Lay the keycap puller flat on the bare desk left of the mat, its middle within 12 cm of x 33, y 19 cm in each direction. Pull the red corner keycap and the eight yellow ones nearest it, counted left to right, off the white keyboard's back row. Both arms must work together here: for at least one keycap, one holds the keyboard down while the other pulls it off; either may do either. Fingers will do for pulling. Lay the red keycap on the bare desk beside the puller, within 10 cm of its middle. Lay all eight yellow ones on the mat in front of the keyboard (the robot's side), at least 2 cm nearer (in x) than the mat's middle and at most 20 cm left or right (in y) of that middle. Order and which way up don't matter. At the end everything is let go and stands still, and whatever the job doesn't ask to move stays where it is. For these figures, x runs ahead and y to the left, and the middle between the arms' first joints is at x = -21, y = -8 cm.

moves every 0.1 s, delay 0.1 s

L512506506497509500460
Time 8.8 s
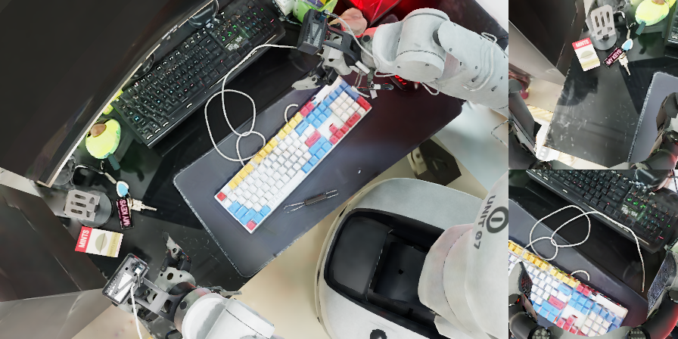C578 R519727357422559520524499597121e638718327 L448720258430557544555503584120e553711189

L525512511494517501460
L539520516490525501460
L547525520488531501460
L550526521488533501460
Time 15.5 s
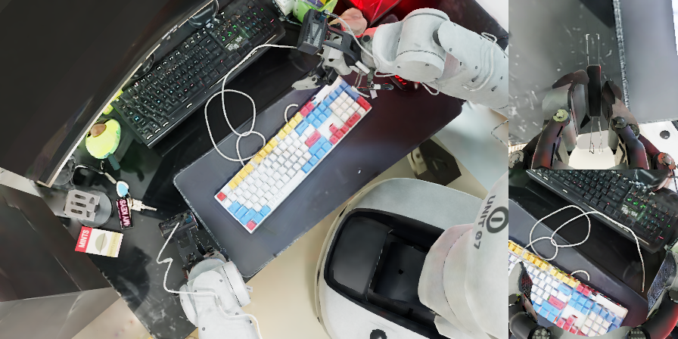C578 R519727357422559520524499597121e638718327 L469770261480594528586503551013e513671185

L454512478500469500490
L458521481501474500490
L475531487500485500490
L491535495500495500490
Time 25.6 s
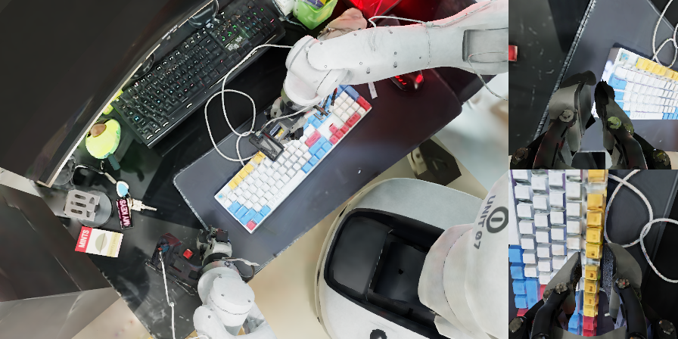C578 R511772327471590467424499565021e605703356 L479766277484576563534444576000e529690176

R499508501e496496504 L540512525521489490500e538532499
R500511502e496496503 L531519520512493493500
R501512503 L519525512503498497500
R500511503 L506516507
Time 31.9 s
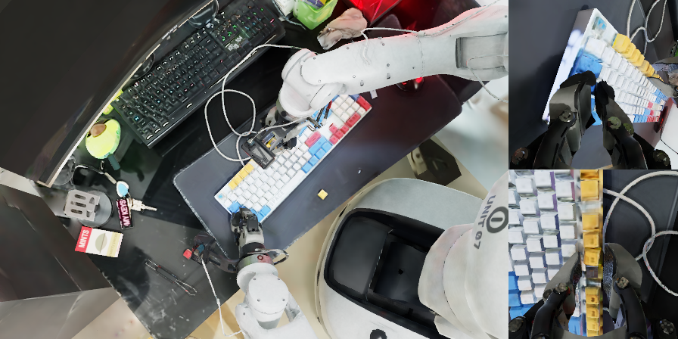C578 R507777324468589469429499570022e603704354 L493776288483561578518425563000e541702179

R501502500
R501502500
R501502500
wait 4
R501501499500500499478
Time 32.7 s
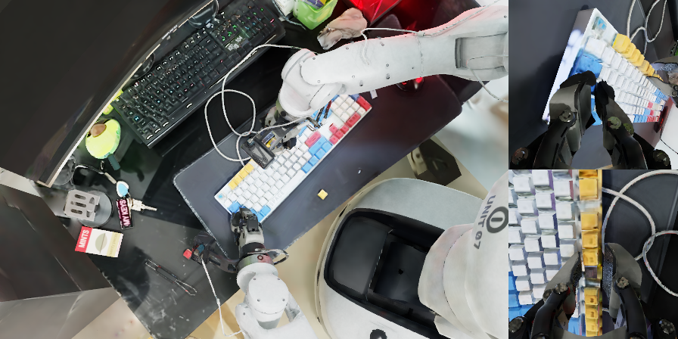C578 R507777324468589469429499570021e603704354 L493776288483561578518425563000e541702179

R501501499500500499478
R499500502501501500486
R499500502500501500486
R500500501500501500486
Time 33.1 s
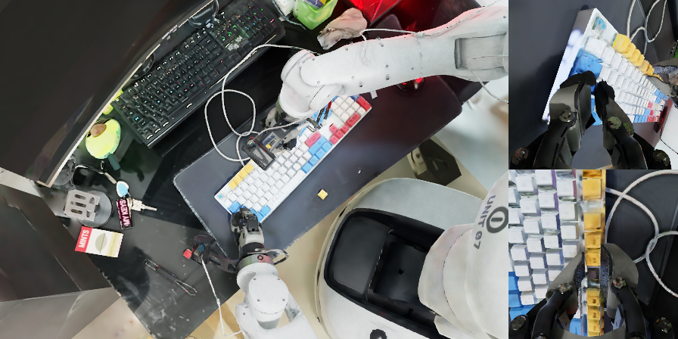C578 R508778323469590468428500570015e602704354 L493776288483561578518425563000e541702179

R500496501 L500502500
R499492501 L500503500
R499482503 L500503500
R498474504 L500503499
R511477495500500502490 L501501499
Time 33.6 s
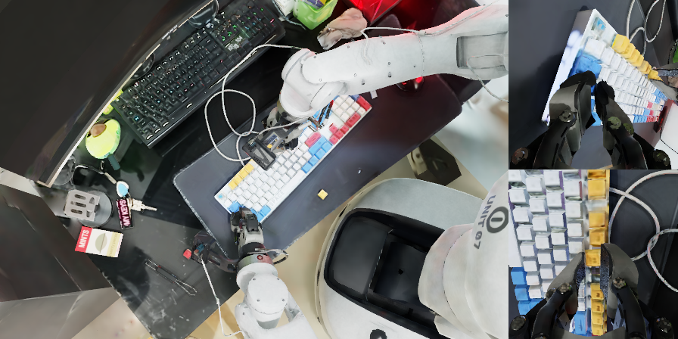C578 R509773323471590468428501570015e605704355 L493776288483560578519424563000e541702179

R526482485500499502490 L501500499
R544493475
R549496472500498501490
R553499471
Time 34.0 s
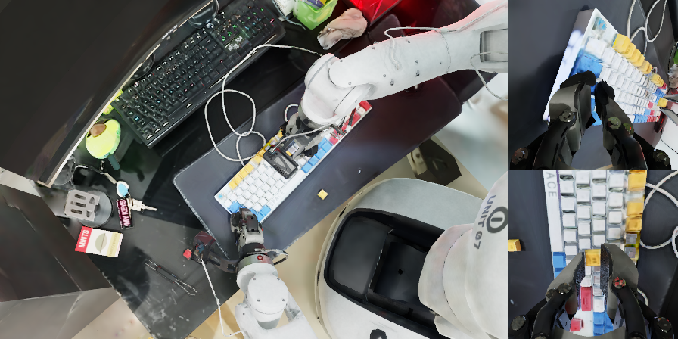C578 R521769315470590468427500569015e614704358 L493776288483561578519425563000e541701179

R553500471500498500490
R546512475e534503497
R537523478500498500490e529505492
R522529489
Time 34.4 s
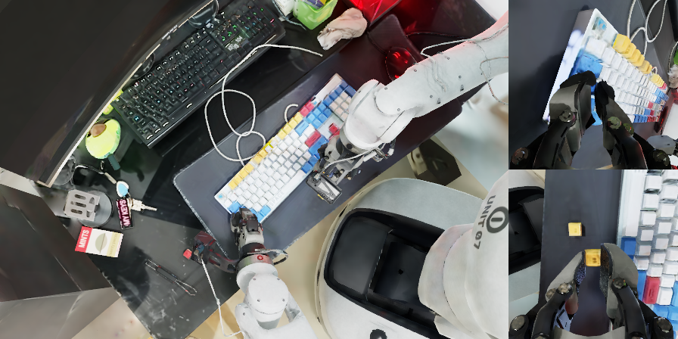C578 R540773304470590468425499566015e627705358 L493776288483561578518425563000e541701179

R507528497
R499519503
R498510501
R497502501
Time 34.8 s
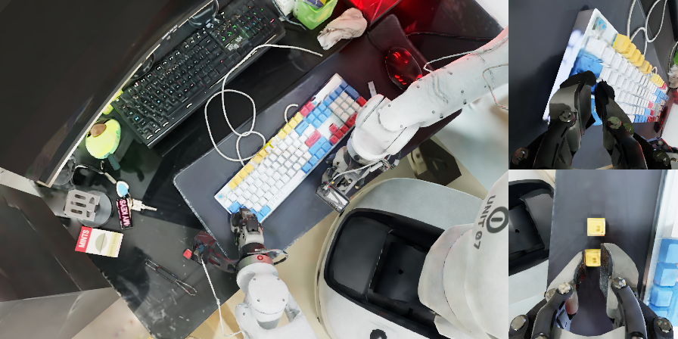C578 R545782302471590467425500566015e631707356 L493776288483561578518425563000e541701179

R498500502
R498500503
R498500503
R498500503
R498500503
R499500503
R499500503
R499500502
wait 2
R500499501500500500514
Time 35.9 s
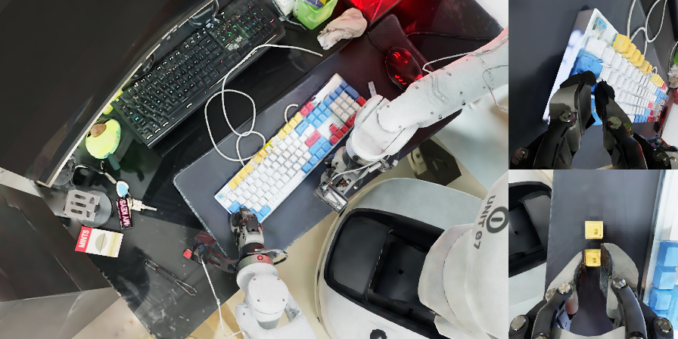C578 R544783302471590467425500566014e631707356 L493776288483561578518425563000e541701179

R500499501500500500508
R500485501500500500505
R498470498
R483462505
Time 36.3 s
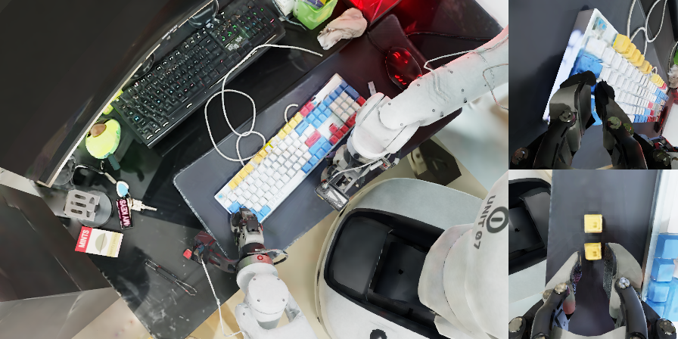C578 R545780303472590468425500566022e630706356 L493776288483561578518425563000e541701179

R470463513499501502500
R456477522500502502500
R450491524500502502500
R448498527500503501500
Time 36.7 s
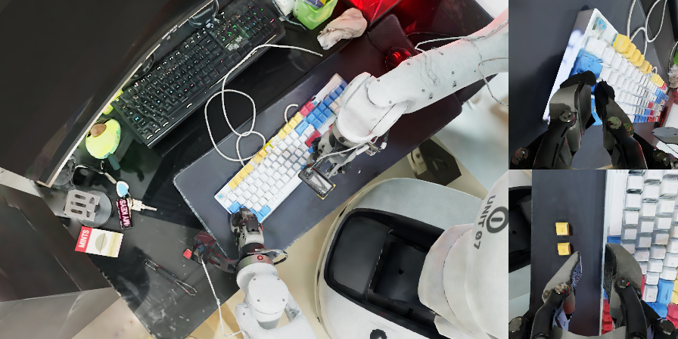C578 R533770310471590468426500568022e623705358 L493776288483561578518425563000e541701179

R448498526
R450498524499502501500
R452498522
R467505508
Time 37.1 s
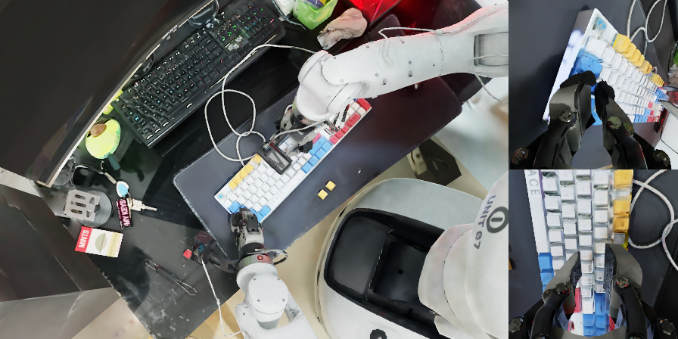C578 R513771321470590469428500570022e609705355 L493776288483561578518425563000e541701179

R479512495
R491516489e490506486
R495513491
R497509494
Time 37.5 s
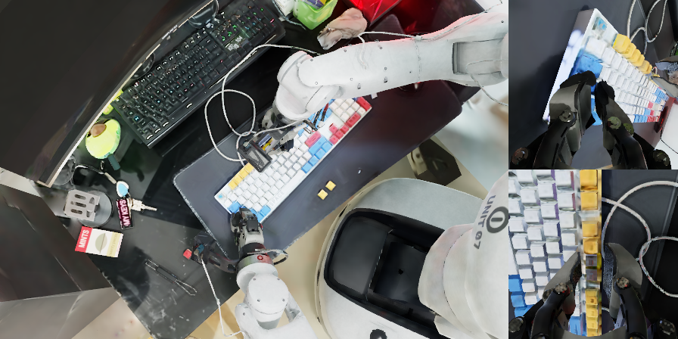C578 R505775322469590470429499570022e601705351 L493776288483561578518425563000e541701179

R498507495
R498503496
R499500496
R500500496
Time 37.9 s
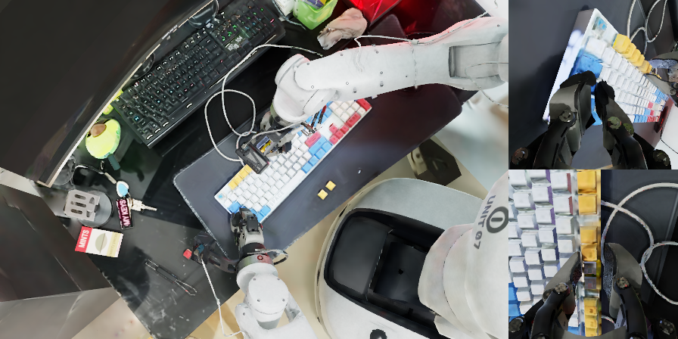C578 R505778322469590470429499570022e600706350 L493776288483561578518425563000e541701179

R500500496
R499500496
R499500496
R500500496
R500500496
R500499496
R500499496
R500500496
R500500496
R500500496
R500499496
R500498496
R500498496499500500478
R500499497499500500478
R498498499500500501487
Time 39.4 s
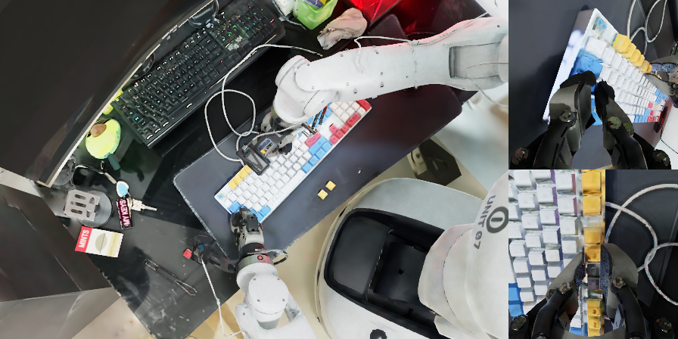C578 R505778321470590469429500570014e600706350 L493776288483561578518425563000e541701179

R498498499500500501486
R498498499500500501486
R498494499 L500501500
R498490499 L500503500
R497481500 L500503500
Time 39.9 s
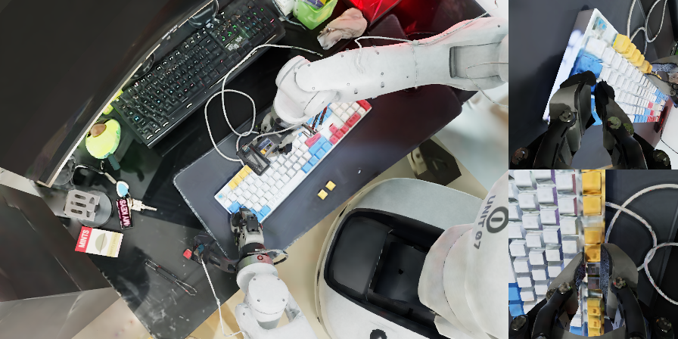C578 R505777321469590470429499570014e601706350 L493776288483561578519425563000e541701179

R496474502 L500503500
R515478495 L500501499
R536485487499498501490 L500500499
R556496480499497500490
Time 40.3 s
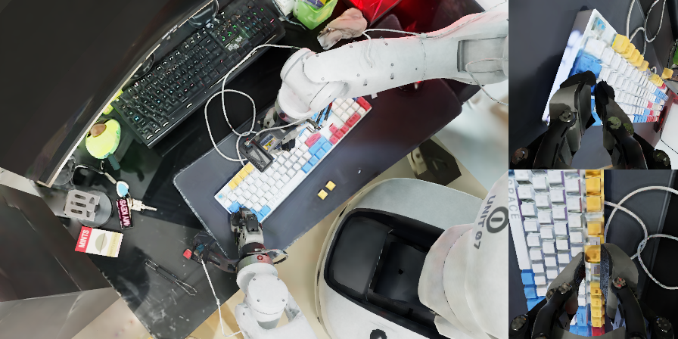C578 R509769320468590469429499570014e605705353 L493776288483561578519424563000e541701179

R561499479500497500490
R564501478500497499490
R564501479499497499490
R557512481499497500490
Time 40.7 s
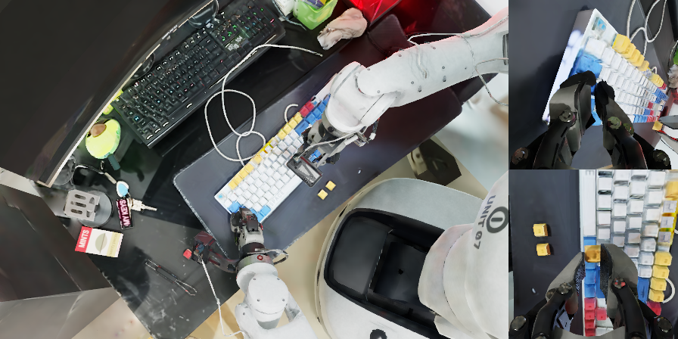C578 R533769313470590469427499568014e624705358 L493776288483561578519425563000e541701179

R551523484
R532530489
R514532494e508507489
R503522498e502508490
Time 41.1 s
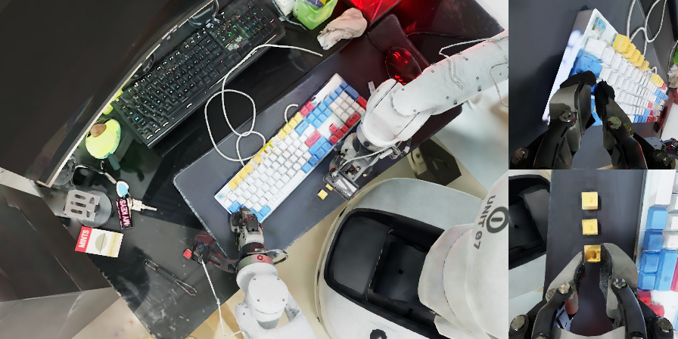C578 R548778308470590468426499567014e637703359 L493776288483561578519425563000e541701179

R502511496
R499503497
R500500497
R500499497
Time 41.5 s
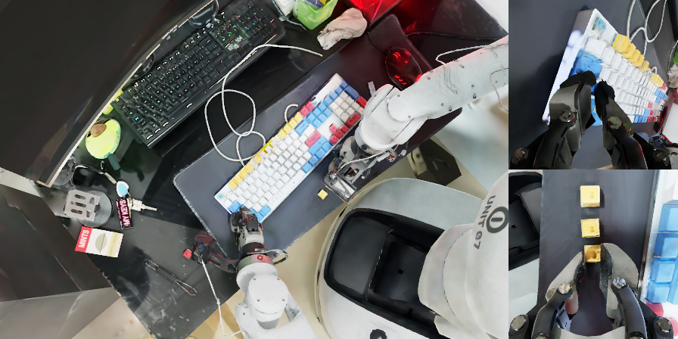C578 R549783308470590468426499567014e637705356 L493776288483561578519425563000e541701179

R500499498
R500499498
R500499498
R500499498
R500499498
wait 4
R500500500500499500514
R500499500500499500509
R499486501500500500505
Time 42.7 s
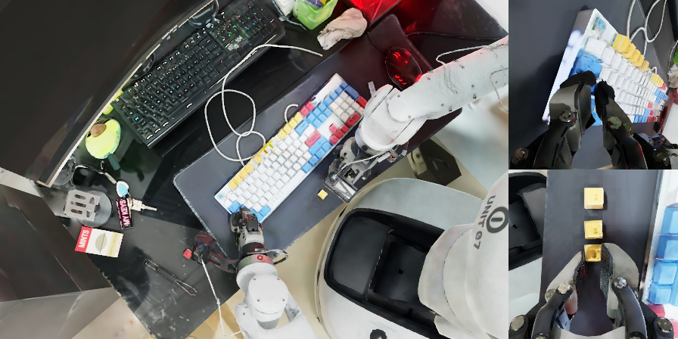C578 R549783307471590467425500566019e637705357 L493776288483561578519425563000e541701179

R498472502
R481465508
R466465514501501501500
R449478519501503502500
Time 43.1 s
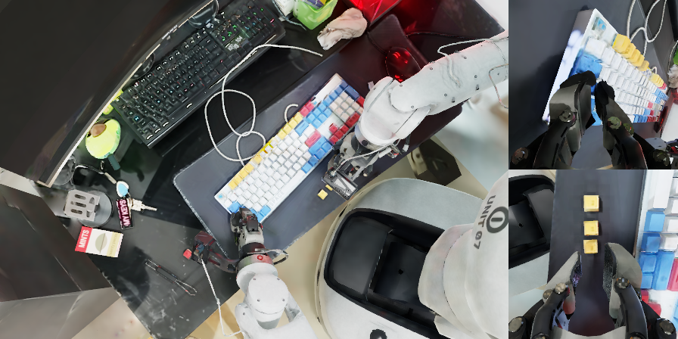C578 R544771309472590467425501567022e632705357 L493776288483561578519425563000e541701179

R443493522501503502500
R442501523501503500500
R441501523
R443500521500502501500
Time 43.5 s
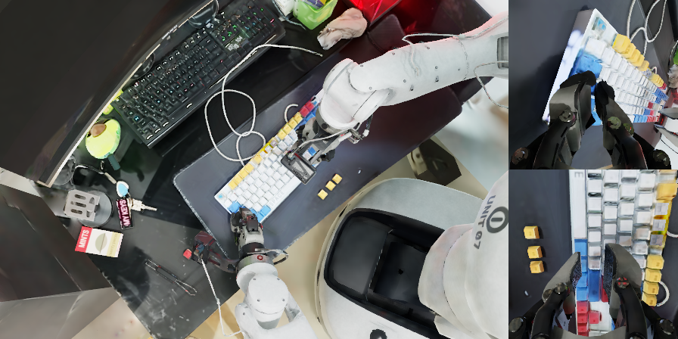C578 R521770317470590468427500569022e616707354 L493776288483561578519425563000e541701179

R446500521
R460508506
R472514492
R486517487
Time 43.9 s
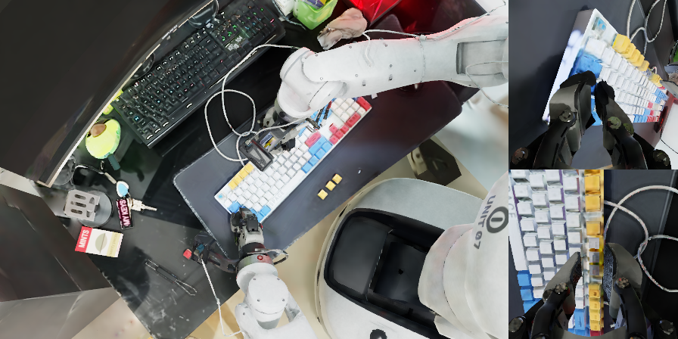C578 R505772320468590469429499570022e602706350 L493776288483561578519425563000e541701179

R492514493
R495510499
R496506500
R499504501
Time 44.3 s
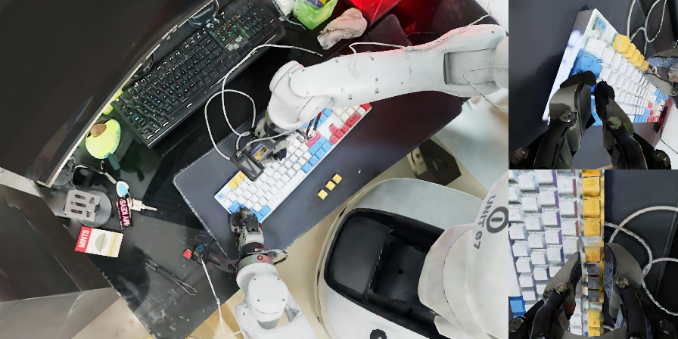C578 R502777317468589469429499570022e598706347 L493776288483561578519425563000e541701179

R500502500
hold
hold
R501501501500500499478
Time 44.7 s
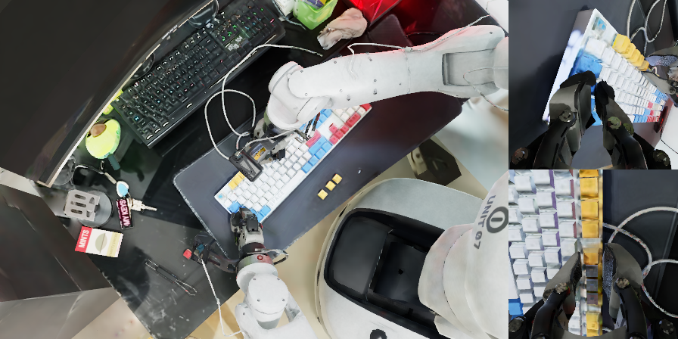C578 R501777317468590469429499570022e597706346 L493776288483561578519425563000e541701179

R501501500500500499478
R499500502501501500487
R499500502500501500487
R500500502500500500487
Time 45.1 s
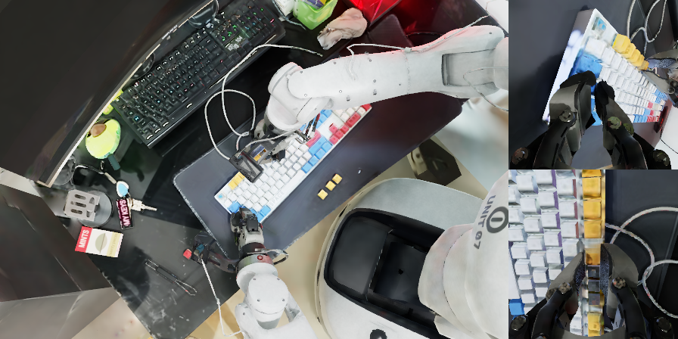C578 R502777317469590469428500570014e597706346 L493776288483561578519425563000e541701179

R500496502 L500502500
R499492501 L500504500
R499483503 L500503500
R498475505 L500503499
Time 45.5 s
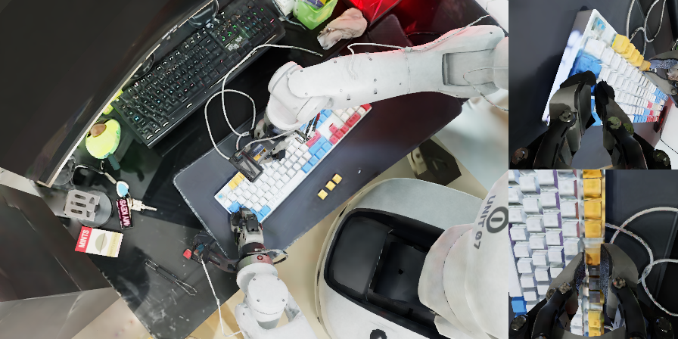C578 R502775317469590469428500570014e598706347 L493776288483560578519424563000e541702179

R520479501 L500502499
R543487495500499501490 L501500499
R565499492500497499490
R571501492500497499490
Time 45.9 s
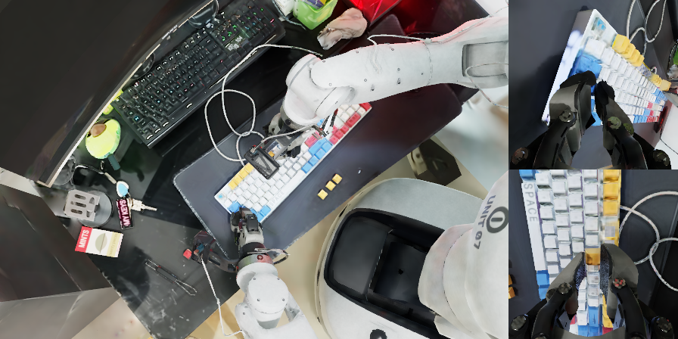C578 R512768316469590469428499570014e608706352 L493776288483561578518425563000e541702179

R573502492
R574502492500497500490
R569511493500497499490
R564521494
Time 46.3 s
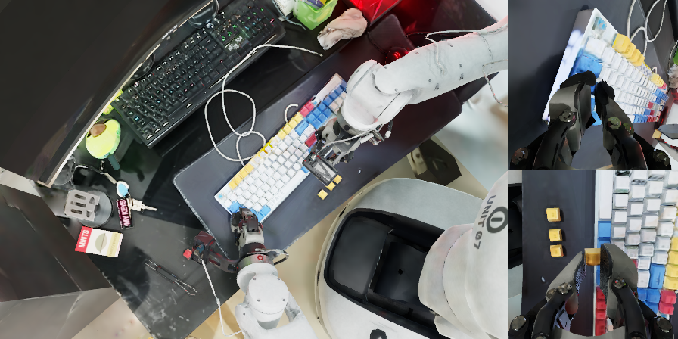C578 R540769314469589468426499568014e631704359 L493776288483561578518425563000e541701179

R540530495
R519535497
R506525499
R504514499
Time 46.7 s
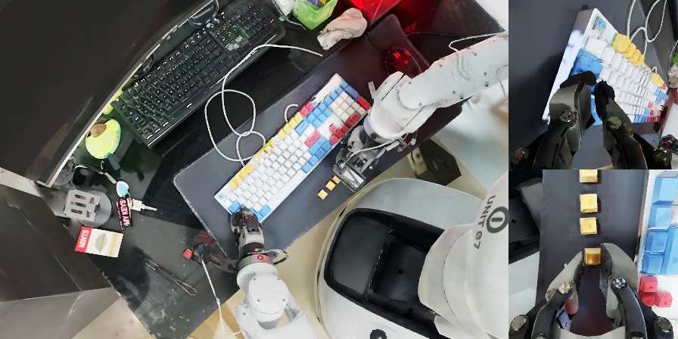C578 R553780313470590468426499567014e641701360 L493776288483561578518425563000e541701179

R501505499
R501501499e502503496
hold
hold
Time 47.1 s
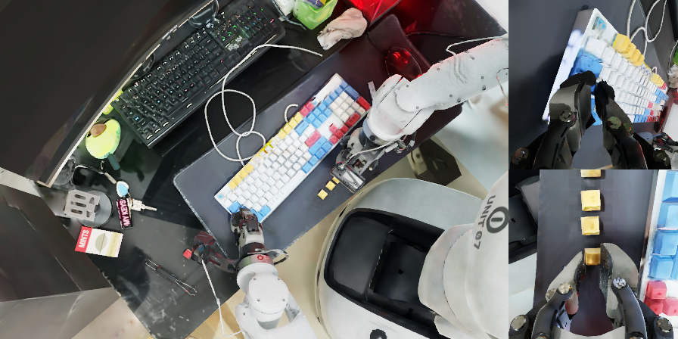C578 R553782313470590468426499567014e642702359 L493776288483561578518425563000e541701179

hold
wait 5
R500500499500499500514
R500500499500499500509
R499486500500500501505
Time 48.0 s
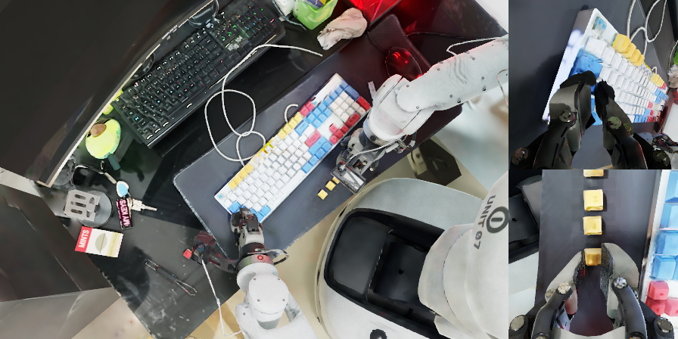C578 R553782312471590467425500566019e642703358 L493776288483561578518425563000e541701179

R499472501
R479466504
R461467507500501500500
R440479509
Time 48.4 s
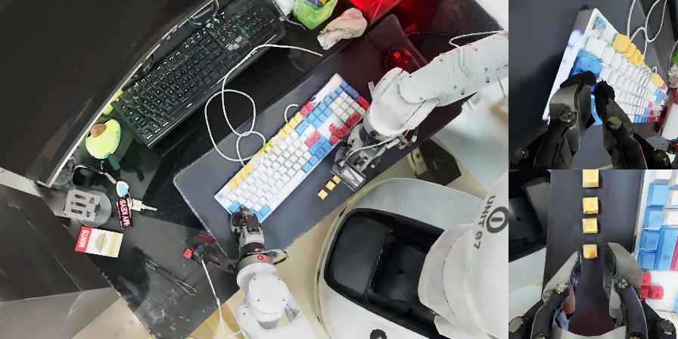C578 R549772313472590467425501566022e638702359 L493776288483561578518425563000e541701179

R432493510500502502500
R430500510500503501500
R430500509500503501500
R434500509
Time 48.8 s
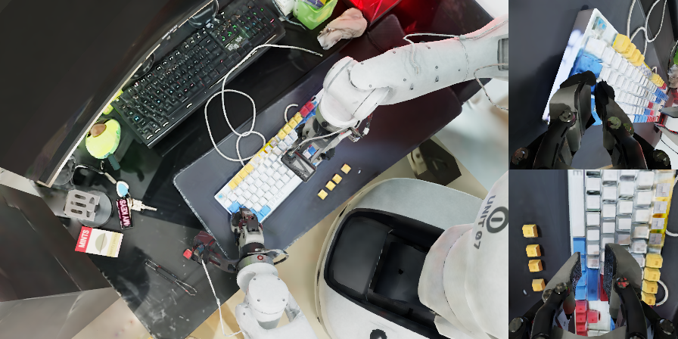C578 R523770316470590468427500569022e618707354 L493776288483561578518425563000e541701179

R437500509501501500500
R451507497
R465513484
R482516482
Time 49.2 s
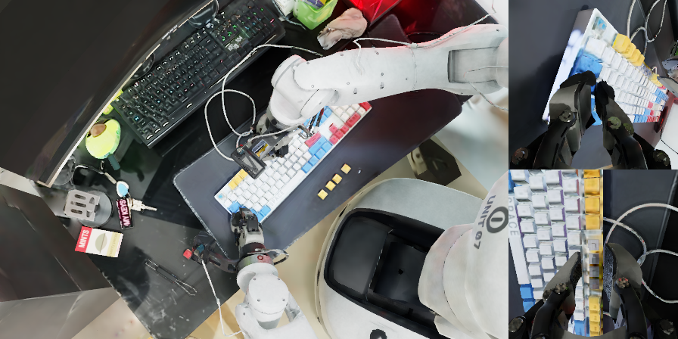C578 R500773315469590469429499570022e597706346 L493776288483561578518425563000e541701179

R489514489
R494510497
R496507499
R498504500
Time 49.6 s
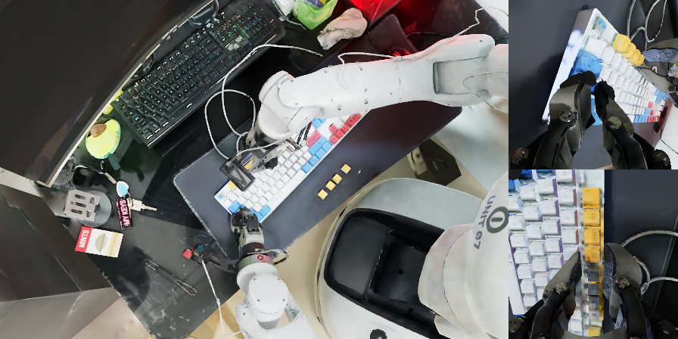C578 R497777312469590469429499570022e592706342 L493776288483561578518425563000e541701179

hold
hold
hold
R500500499500500500478
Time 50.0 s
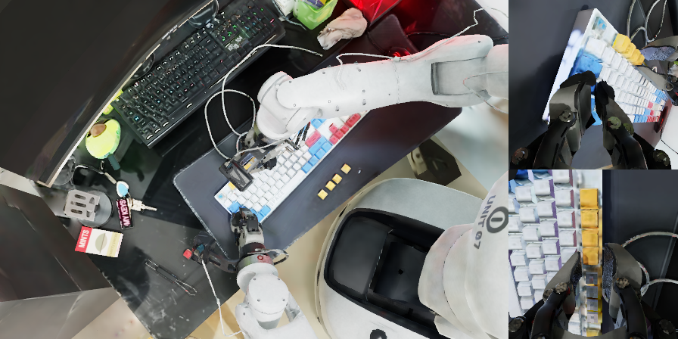C578 R496777312469590469429499570022e592706342 L493776288483561578518425563000e541701179

R500500499500500500478
R499500501500501500486
R499500501500501500486
R499500501500501500486
R499496501 L500502500
R499491501 L500503500
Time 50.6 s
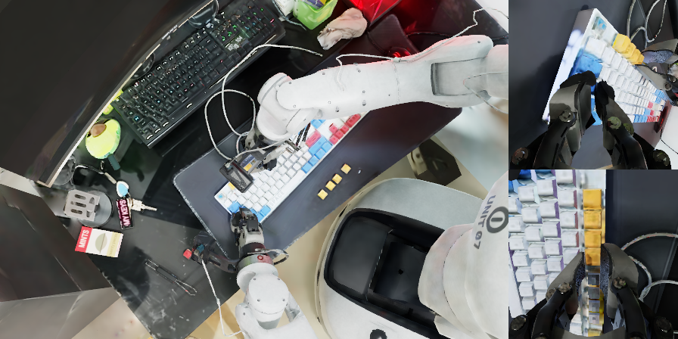C578 R497777312470590469428500570014e592706342 L493776288483561578518425563000e541701179

R498482503 L500503500
R497475504 L500503499
R519480505 L500502499
R541487504500499501490 L500500499
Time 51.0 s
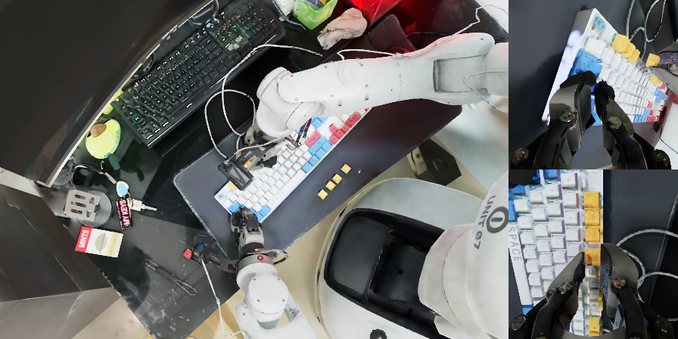C578 R498770312469590469429500570014e594706344 L493776288483560578519424563000e541702179

R561498505
R566500505500498500490
R568502505
R569502505500498500490
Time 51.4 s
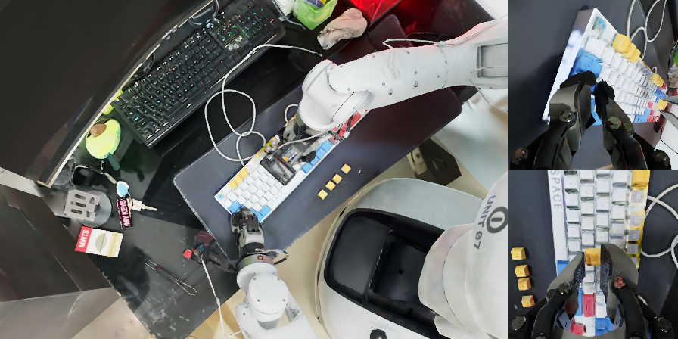C578 R520768314469590468427499569014e615708352 L493776288483561578519425563000e541701179

R569501505
R569502506500498499490
R563513505
R557524505
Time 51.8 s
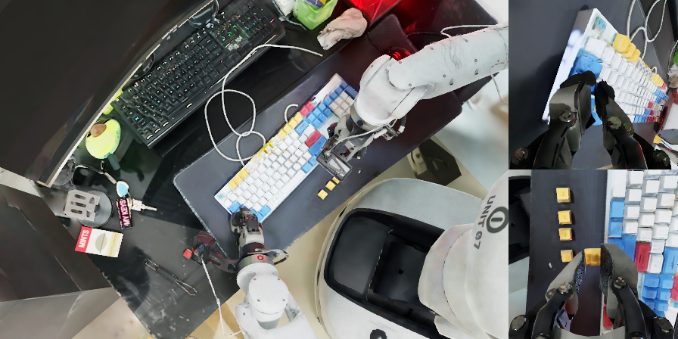C578 R546769316469589467426499567014e637702360 L493776288483561578519425563000e541701179

R536531502
R516533501
R504523500
R502513499
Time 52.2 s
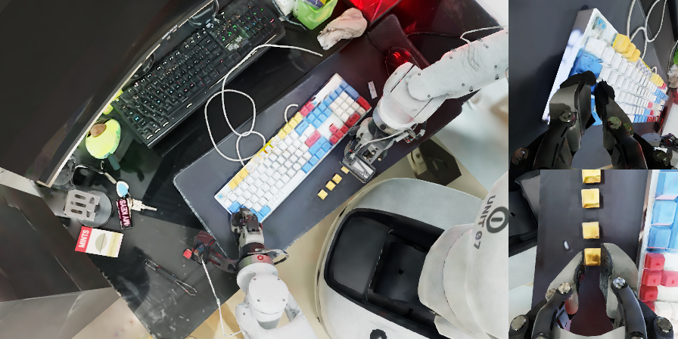C578 R558780317470590468425499567014e646698361 L493776288483561578519425563000e541701179

R500504500
hold
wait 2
R500500501500499500514
R500500500500499500508
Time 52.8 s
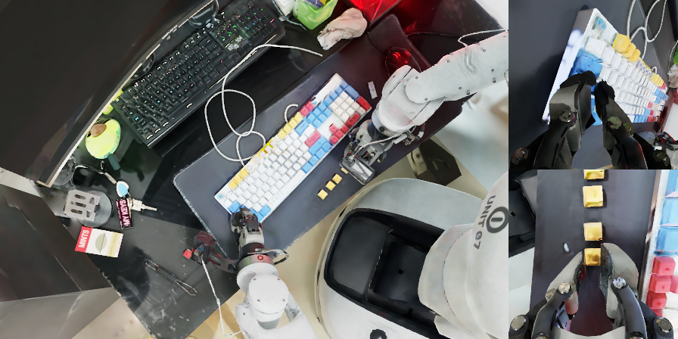C578 R558782317470590467425500566015e646699361 L493776288483561578518425563000e541701179

R500487500500500500505
R500474500
R483466500
R469464499
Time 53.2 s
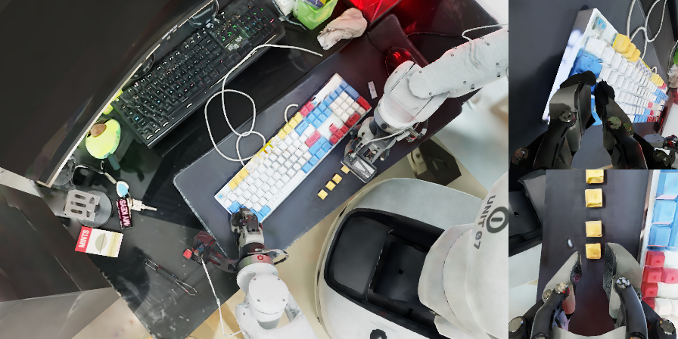C578 R557775317472590467425501566022e643699361 L493776288483561578519425563000e541701179

R448475498500501502500
R437490498
R434499497500502501500
R434499497
